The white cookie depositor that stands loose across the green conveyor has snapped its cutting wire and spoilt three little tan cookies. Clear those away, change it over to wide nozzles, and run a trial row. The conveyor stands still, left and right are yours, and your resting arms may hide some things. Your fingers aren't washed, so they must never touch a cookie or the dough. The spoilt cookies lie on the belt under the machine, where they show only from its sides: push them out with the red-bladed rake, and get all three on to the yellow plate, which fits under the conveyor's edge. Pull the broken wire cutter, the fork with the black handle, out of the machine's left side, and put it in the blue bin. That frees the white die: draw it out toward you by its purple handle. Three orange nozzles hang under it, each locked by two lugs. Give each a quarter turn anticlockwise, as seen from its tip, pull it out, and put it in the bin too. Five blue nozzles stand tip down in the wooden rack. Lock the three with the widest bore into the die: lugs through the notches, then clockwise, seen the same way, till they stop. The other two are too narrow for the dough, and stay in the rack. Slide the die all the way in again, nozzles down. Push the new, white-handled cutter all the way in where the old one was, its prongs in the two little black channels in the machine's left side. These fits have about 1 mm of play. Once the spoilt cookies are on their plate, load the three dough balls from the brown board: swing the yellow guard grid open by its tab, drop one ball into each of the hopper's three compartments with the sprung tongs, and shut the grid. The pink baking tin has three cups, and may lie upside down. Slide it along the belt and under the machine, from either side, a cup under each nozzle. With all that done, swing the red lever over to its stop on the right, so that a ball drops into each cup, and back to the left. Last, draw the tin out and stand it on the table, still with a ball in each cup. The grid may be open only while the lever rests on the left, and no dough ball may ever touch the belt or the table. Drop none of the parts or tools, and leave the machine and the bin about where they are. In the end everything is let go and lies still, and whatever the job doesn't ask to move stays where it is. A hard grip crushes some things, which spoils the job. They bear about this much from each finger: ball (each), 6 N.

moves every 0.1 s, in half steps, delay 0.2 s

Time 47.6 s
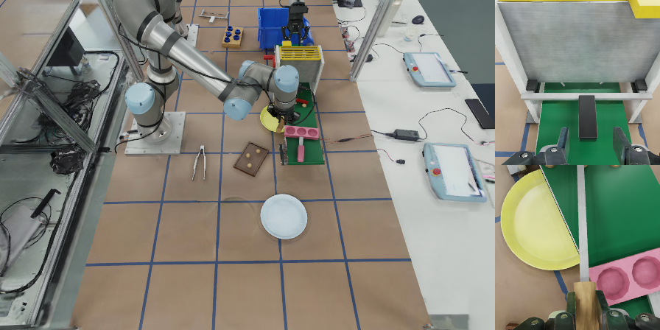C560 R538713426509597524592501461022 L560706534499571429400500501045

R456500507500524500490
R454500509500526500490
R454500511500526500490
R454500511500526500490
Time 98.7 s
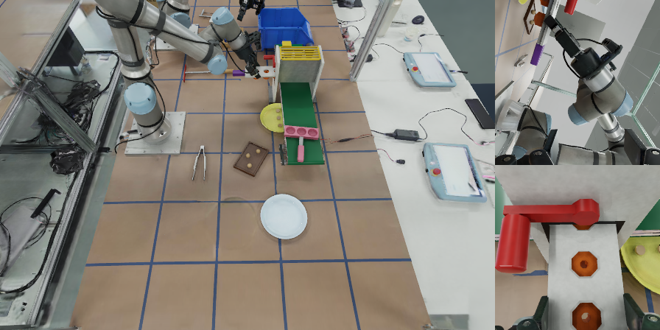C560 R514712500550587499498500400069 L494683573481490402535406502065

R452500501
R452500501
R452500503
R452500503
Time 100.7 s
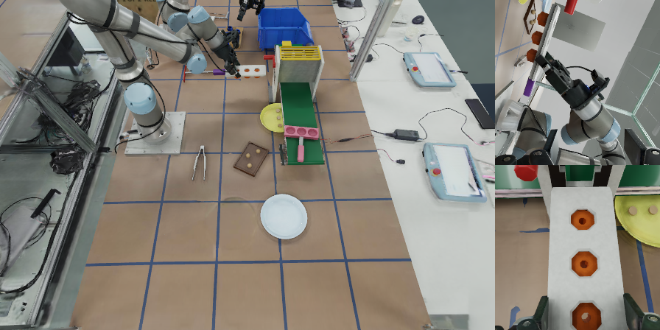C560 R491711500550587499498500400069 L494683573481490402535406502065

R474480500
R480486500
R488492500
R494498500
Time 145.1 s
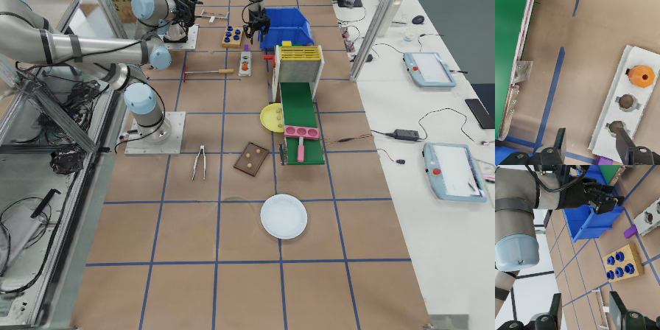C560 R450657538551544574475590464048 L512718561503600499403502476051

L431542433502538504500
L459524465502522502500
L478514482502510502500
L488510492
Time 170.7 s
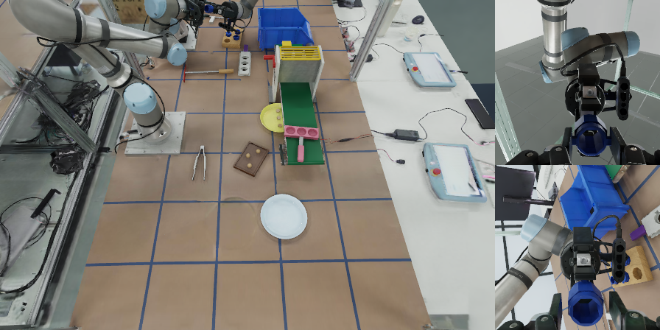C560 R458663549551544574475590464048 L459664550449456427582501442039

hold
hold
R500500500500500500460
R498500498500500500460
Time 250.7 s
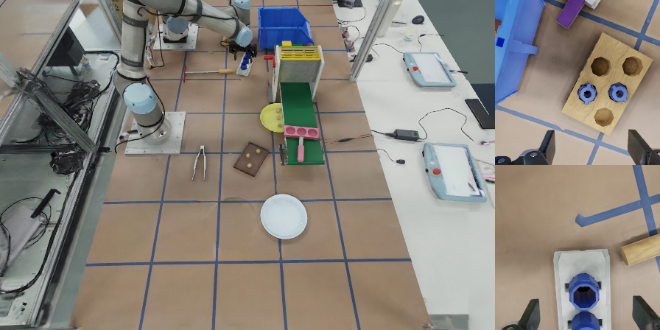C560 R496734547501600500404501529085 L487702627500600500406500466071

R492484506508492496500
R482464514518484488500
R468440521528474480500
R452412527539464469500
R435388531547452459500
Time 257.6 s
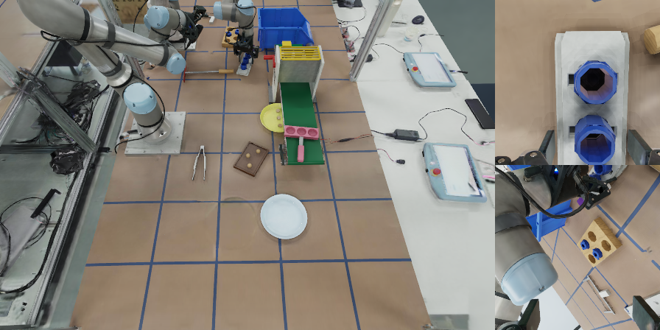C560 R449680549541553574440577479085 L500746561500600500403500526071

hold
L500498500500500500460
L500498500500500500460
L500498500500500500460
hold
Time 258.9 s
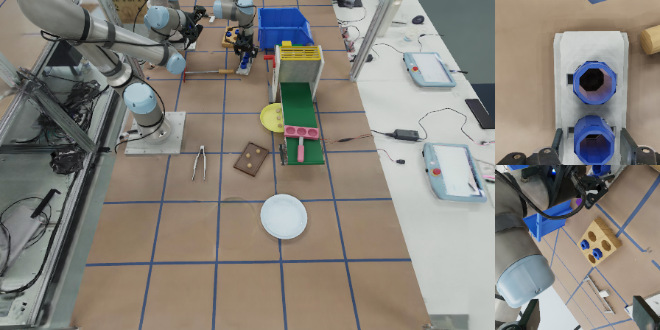C560 R449680549541553574440577479085 L499745561500600500403500526054

L500476500
L500482500
L500490500
L500496500
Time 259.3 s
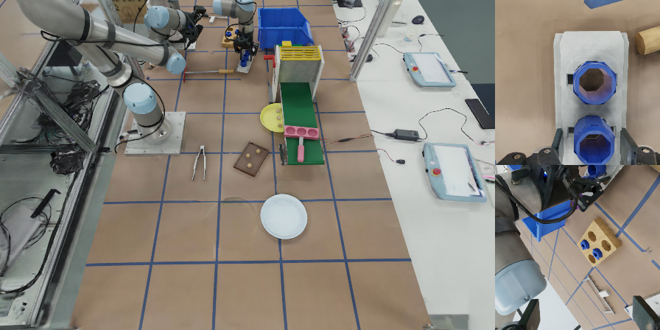C560 R449680549541553574440577479085 L499741561500600500403500526054

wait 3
L498498500498498502490
L490490500496494510490
L476480502494486520490
L462464503491480532490
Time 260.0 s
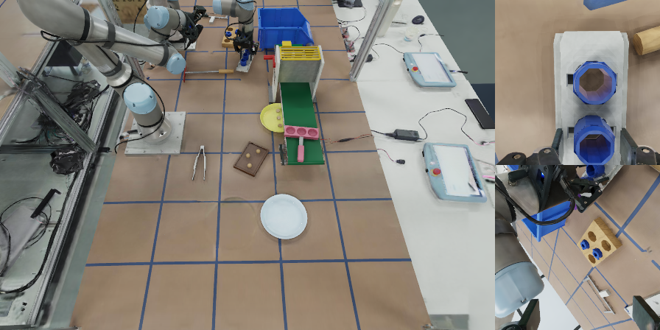C560 R449680549541553574440577479085 L499740561499600500403499526054

L448448503487472542490
L438432503485466550490
L432418501485464552490
L432412499485464552490
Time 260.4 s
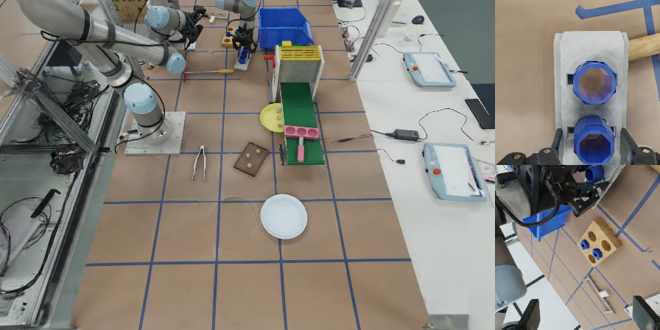C560 R449680549541553574440577479085 L495737561488599496402489519054

L438416499487466546490
L452430497491474536490
L468452499494482524490
L482470498496490514490
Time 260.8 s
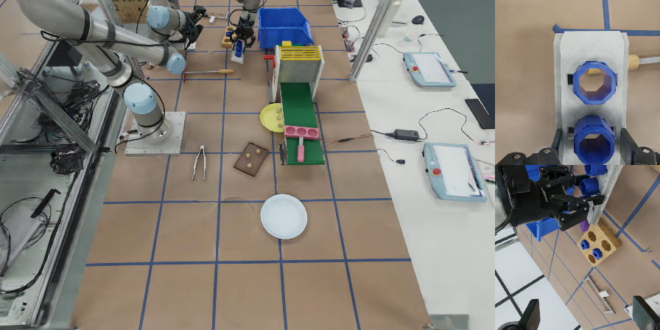C560 R449680549541553574440577479085 L487727561469594487405469506054

L490484500498494508490
L496492500
hold
hold
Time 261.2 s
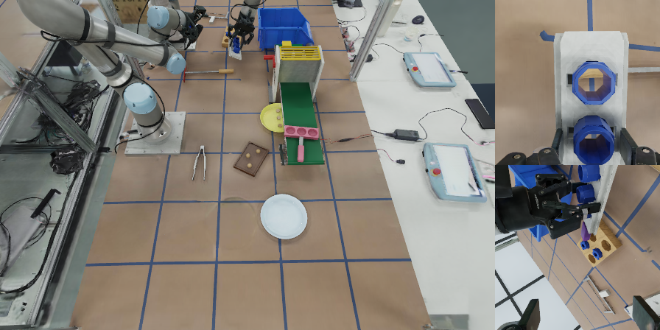C560 R449680549541553574440577479085 L484722560462591483408462502054

L492502502500498504490
L472510508496492514490
L442518515493482530490
L404522520487470550490
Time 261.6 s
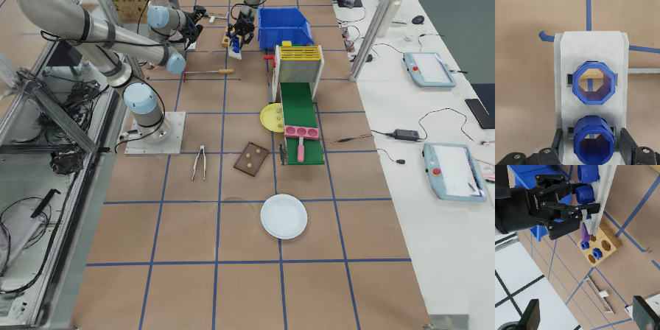C560 R449680549541553574440577479085 L484722560461591483408461501054

L370520518481458570490
L344508513476444588490
L334484501470432603490
L338456485466420615490
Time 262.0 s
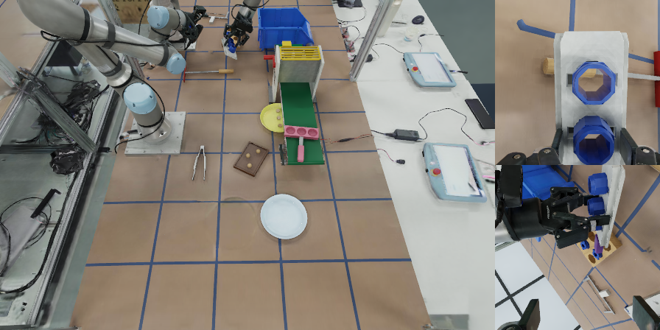C560 R449680549541553574440577479085 L474724563448581473417445494054

L357426470462410623490
L391398458462402629490
L433378453460396631490
L477368456462396631490
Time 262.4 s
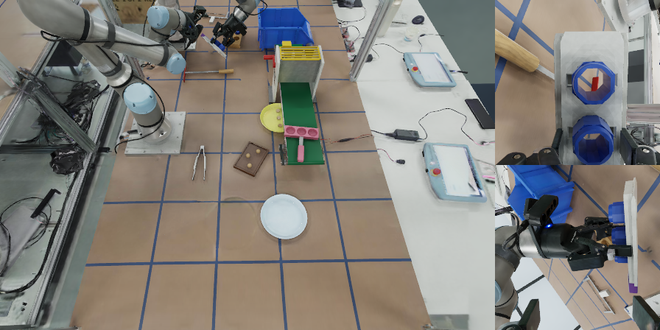C560 R449680549541553574440577479085 L456721563432553449448416484054

L515368466462398627490
L548378477466404619490
L564392491468414611490
L574414503472426596490
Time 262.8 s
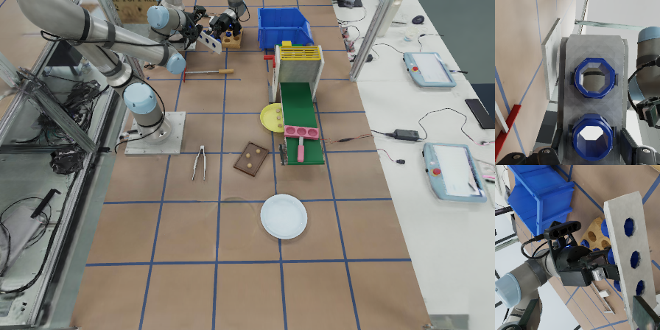C560 R449680549541553574440577479085 L449705557450501414513401491055

L568436509477440578490
L554456511483456558490
L536474507489472538490
L520486506492484522490
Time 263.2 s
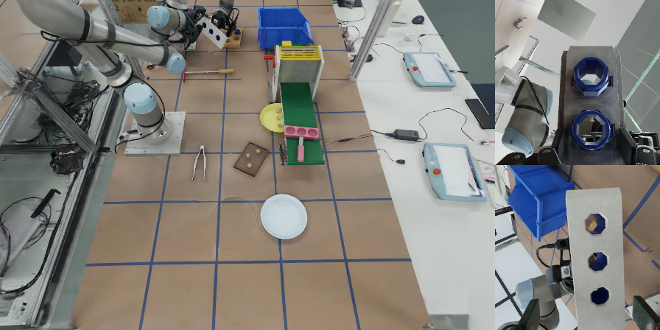C560 R449680549541553574440577479085 L457693556485476404551415513054

L510494502496492512490
L502498500498498506490
hold
hold
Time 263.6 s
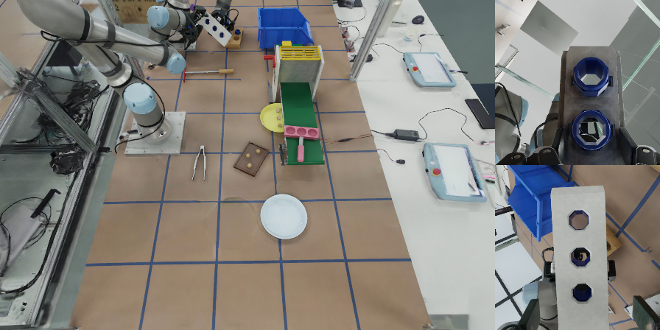C560 R449680549541553574440577479085 L460691557497472404559422521054

hold
R502504510492508496500
R504508520486518494500
R507510532480526490500
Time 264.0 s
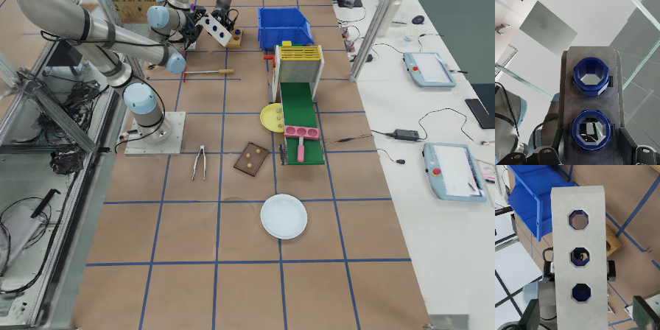C560 R449680549541553574440577479085 L461691557498472404560423521054

R507512538476532488500
R507512540474534488500
R507512540474534488500
R505510532478526490500
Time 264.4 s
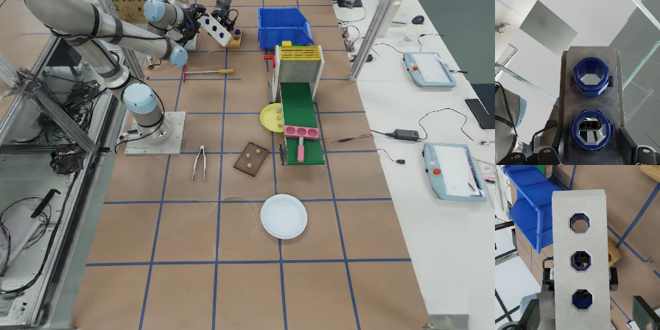C560 R450681552550557566440577478085 L460691557497472404560423521054

R505510530482522490500
R506510528484520492500
R506510524486518492500
R508512522488516494500
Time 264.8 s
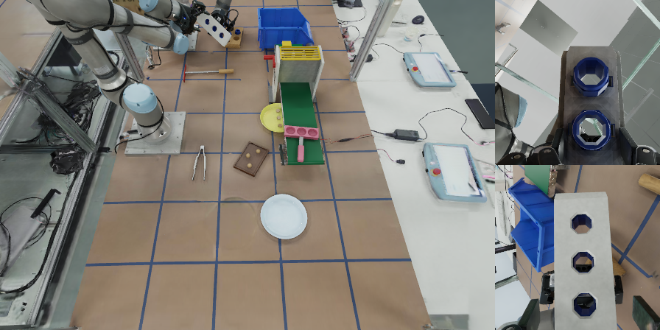C560 R451683556559561553441577478085 L460691557497472404560423521054

R508512520488514494500
R508512520490512496500
R508512516492510496500
R508512514494506498500
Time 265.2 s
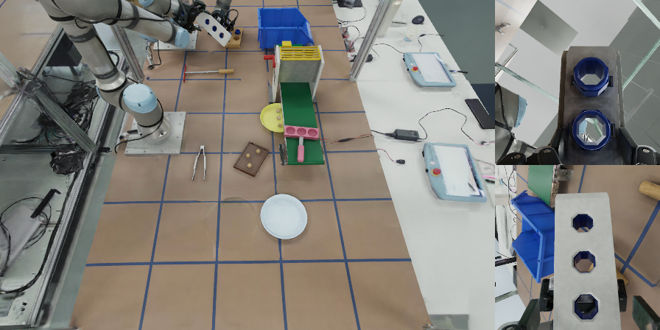C560 R452684559564562545441578478085 L460691557497472404560423521054

R510510512496504498500
R510510512
R510510510
R508508510498502498500
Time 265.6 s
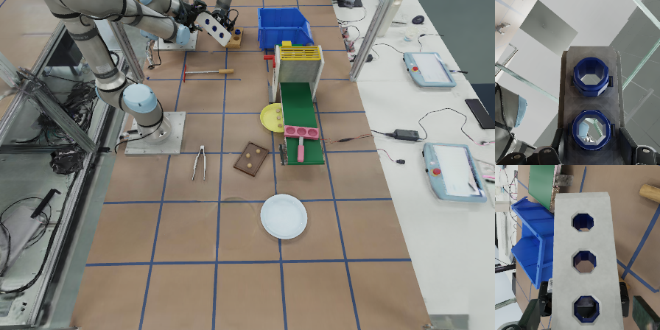C560 R453685560567562542441578477085 L460691557497472404560423521054

R508508508
R506506506
R506506506
R506504506
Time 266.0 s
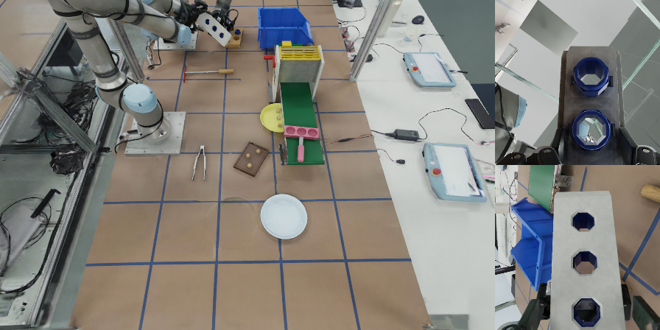C560 R454687561567562540442578477085 L460691557497472404560423521054

R506504506
R506504506
R506504504
R506504504
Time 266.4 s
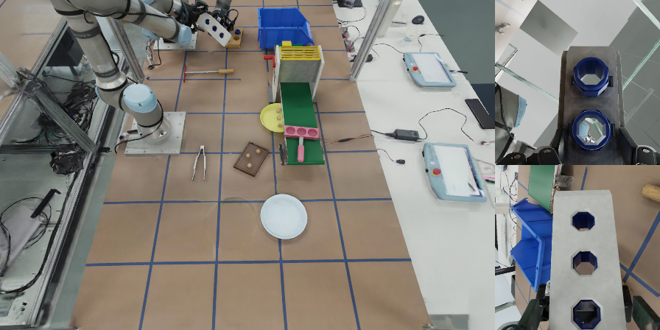C560 R454687562567562540442578477085 L460691557497472404560423521054

R506504504
R506506504
R506506504
R506506504
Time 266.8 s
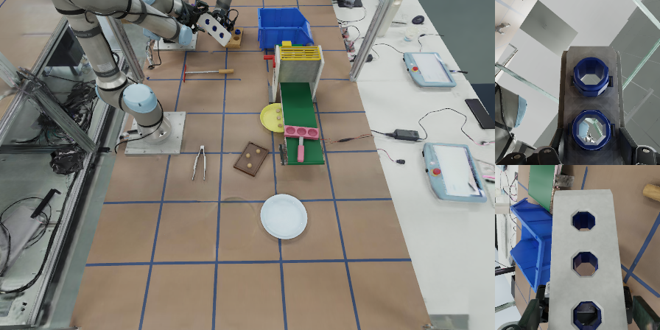C560 R455688562567562540442578477085 L460691557497472404560423521054

R506504504
R506504504
R504502504
R504502502
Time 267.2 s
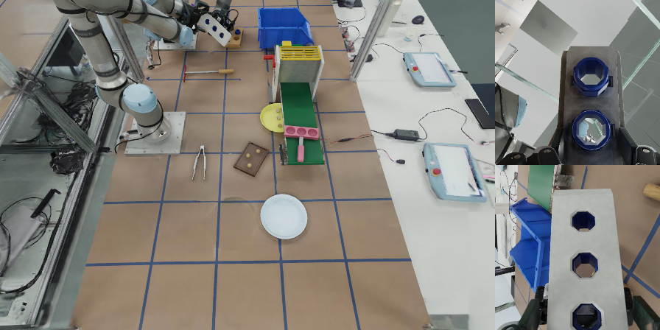C560 R456689563567562540442578477085 L460691557497472404560423521054

hold
hold
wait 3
R500498502500502500460
R500498500500502500460
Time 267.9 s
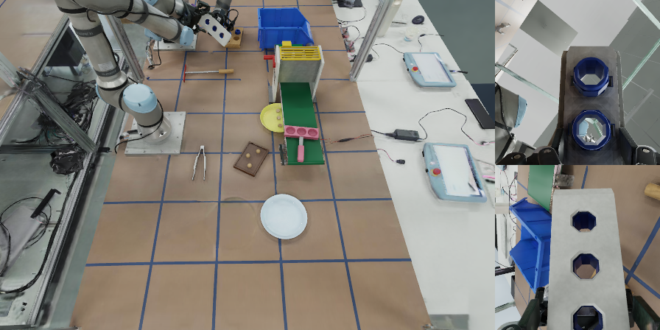C560 R456689563567562540442578477085 L460691557497472404560423521054

R498500500500502500460
hold
R498500500500500500460
R500498500500500500460
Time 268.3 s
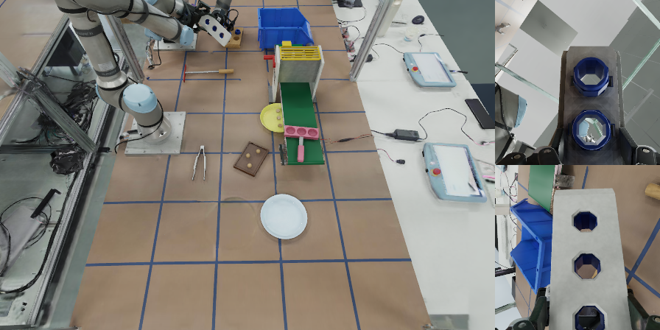C560 R456689563568562540442578478071 L460691557497472404560423521054

R500498500500500500460
R500498500500500500460
L500500500500500500514
L500500500500500500514
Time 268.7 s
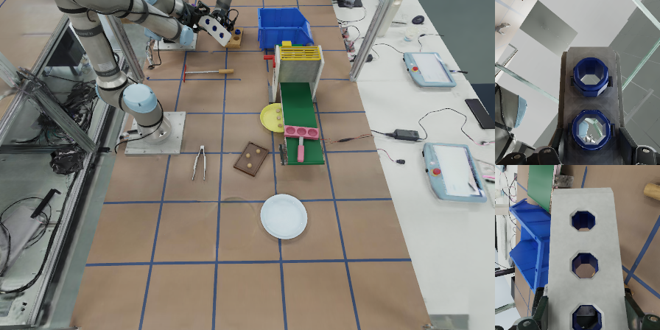C560 R456689563568562540442578478069 L460691557497472404560423521054

L500500500500500500514
L500500500500500498514
L500500500500500498514
hold
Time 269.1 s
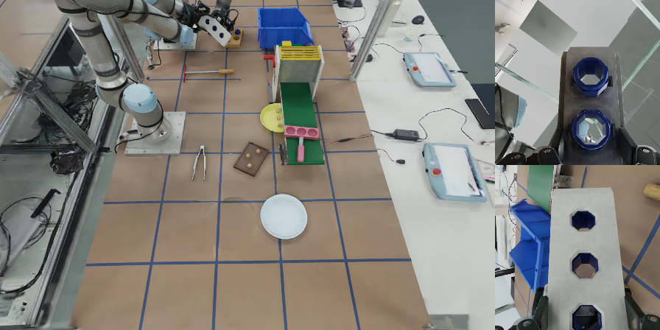C560 R456689563568562540442578478069 L460691557497472404560423521061

hold
hold
L502502512
L503510538508502496500
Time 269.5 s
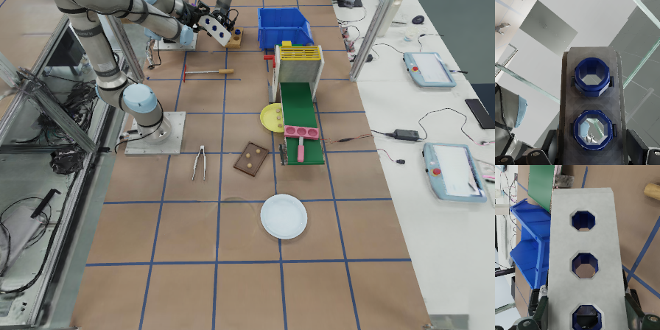C560 R456689563568562540442578478069 L460691557497472404560423521068

L501524574520506494500
L500544610536508491500
L498562636548508493500
L496574642556504497500
L496568624550502501500
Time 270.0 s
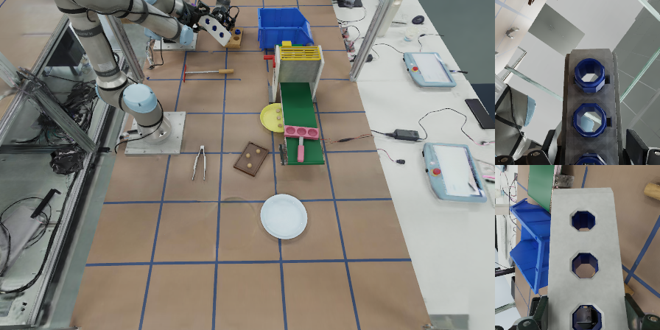C560 R456689563568562540442578478069 L460692562495476403558420517068

L498552588538500503500
L497532556524500504500
L499518530514500502500
L498508514506500502500
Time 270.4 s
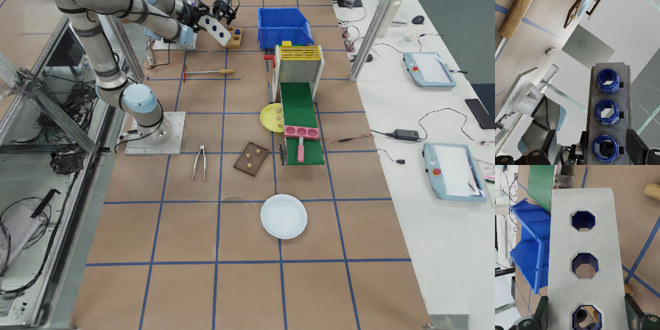C560 R456689563568562540442578478069 L460701579492498400557418497068

L500504506
hold
hold
L498504504504500500500
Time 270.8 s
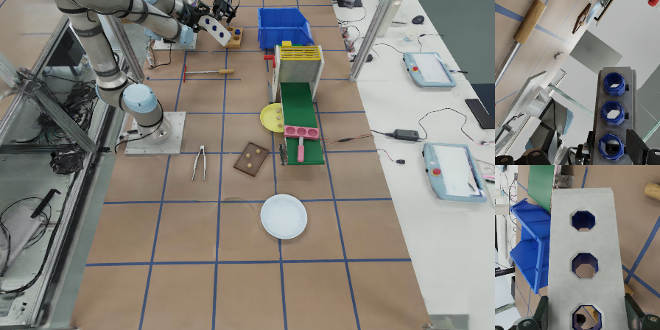C560 R456689563568562540442578478069 L460703582492502400558419494068

L494516516512500502500
L489534534524502504500
L483558560540502507500
L480582592558502513500
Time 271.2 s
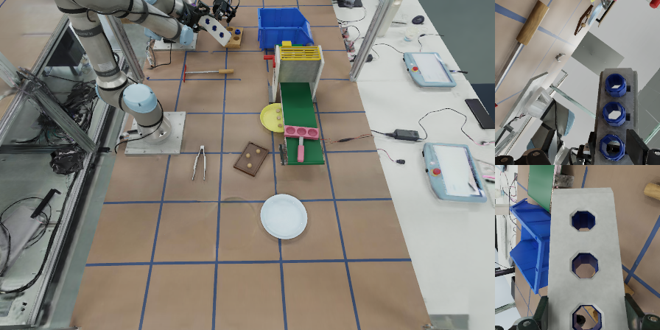C560 R456689563568562540442578478069 L460703583492504400558419492068

L478604628578498519500
L479618666594490526500
L480622706609478534500
L478614742619464540500
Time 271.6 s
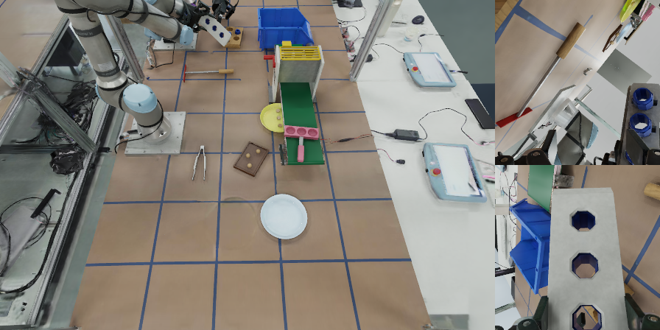C560 R456689563568562540442578478069 L457712593491526404561425474068

L483584696595466532500
L478566716599456532500
L470544731599446532500
L460526751605434534500
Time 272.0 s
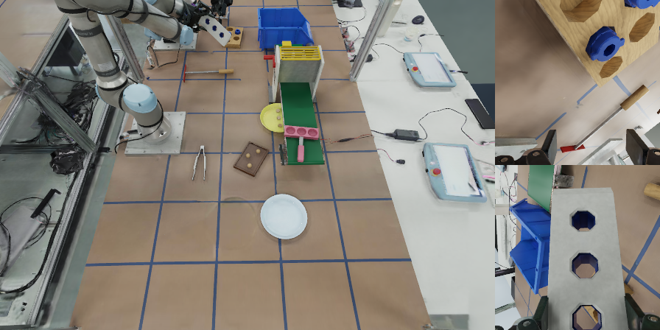C560 R456689563568562540442578478069 L455726618493564424574452453068

L452504757605428532500
L446486739596428528500
L447474703582434523500
L457472651560450515500
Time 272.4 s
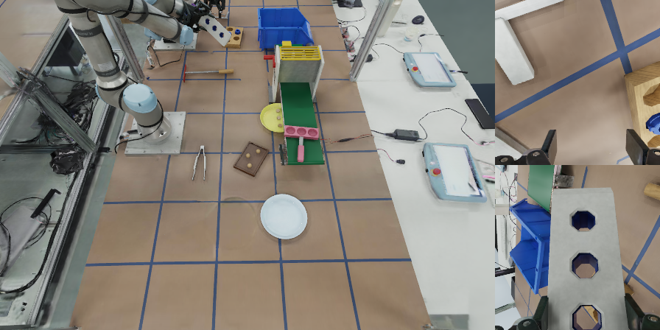C560 R456689563568562540442578478069 L452731643497587451588479457068

L470478597540466509500
L483486554522480504500
L490492526512490502500
L496498510504496500500
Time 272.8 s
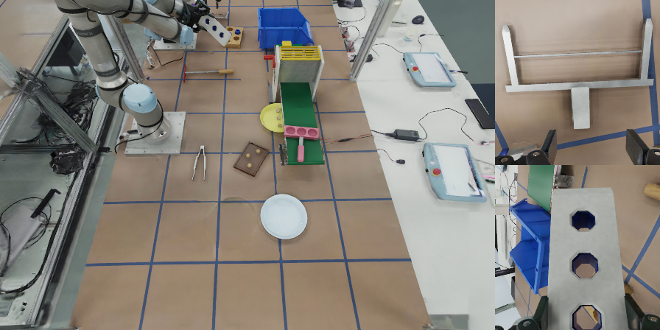C560 R456689563568562540442578478069 L446728667498599483598499479068

hold
hold
hold
hold
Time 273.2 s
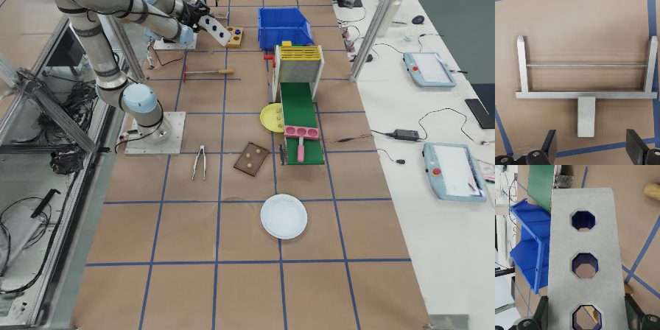C560 R456689563568562540442578478069 L445727670498599486598500482068

R504502498498498500490
R512506492492496498490
R524514482484492496490
R539520467474488496490
R553528453462484495490
R567536439452478495490
R577544427444474493490
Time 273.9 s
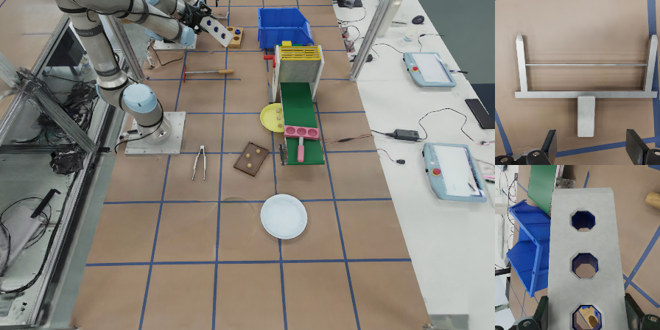C560 R458690562567563538443577473069 L445727669498599486598500482068

R583548415438468495490
R584552405436464497490
R584554395434462499490
R580556389432460503490
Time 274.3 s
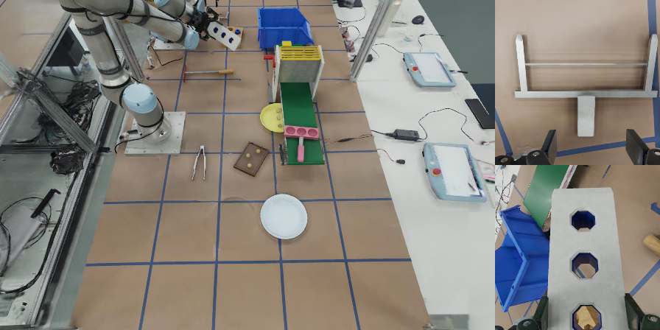C560 R467695553566569530449570449069 L445727669498599486598500482068

R576556387434458505490
R568554387436456509490
R560552389442458511490
R552548395448460511490
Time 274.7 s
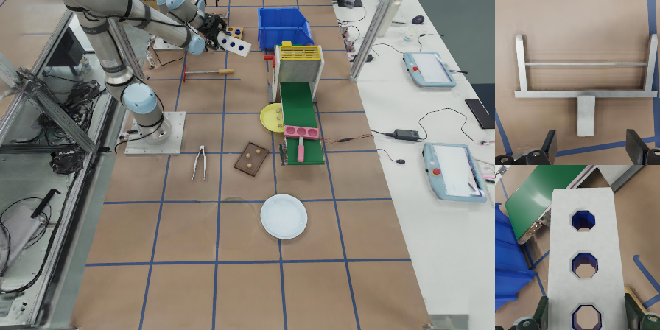C560 R477702540561577519459551424069 L445727669498599486598500482068

R544542405454462511490
R535536417462466511490
R527528432470472511490
R517520450478480508490
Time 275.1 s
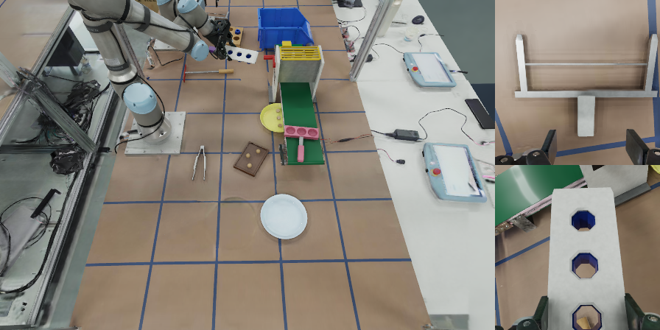C560 R484708527555583511472530409069 L445727669498599486598500482068

R511514468486488506490
R506508482492492504490
R502504492
hold
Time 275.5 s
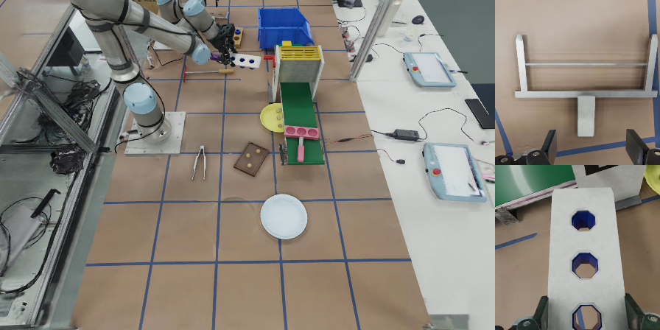C560 R487711520551586507480520404069 L445727669498599486598500482068

hold
R508500492498498500490
R523500470492492500490
R547502441484484500490
